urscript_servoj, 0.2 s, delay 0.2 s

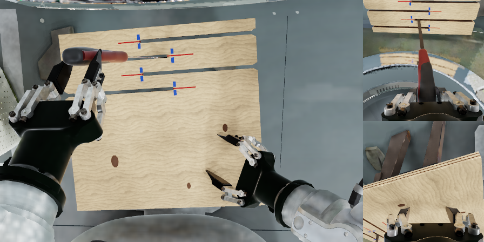R joints -150 -36 64 104 -118 -8 4, 371 -121 222, 23 63 -74, -94 34 -1, 65. L joints -39 -61 80 -112 39 11 69, 539 13 466, 65 -8 -75, -2 99 -12, 31. Camera 529 -159 954, -13 13 -98, -4 -99 -12
servoj([-2.6120, -0.6340, 1.1086, 1.8144, -2.0670, -0.1439, 0.0649]) # right
rq_move(84) # right
servoj([-0.6887, -1.0582, 1.3892, -1.9621, 0.6735, 0.1882, 1.2101]) # left
rq_move(173) # left

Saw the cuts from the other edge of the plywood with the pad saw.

servoj([-2.6144, -0.6369, 1.1029, 1.8107, -2.0675, -0.1321, 0.0610]) # right
rq_move(85) # right
servoj([-0.5850, -1.1441, 1.4424, -1.8837, 0.7479, 0.2764, 1.1738]) # left
rq_move(255) # left
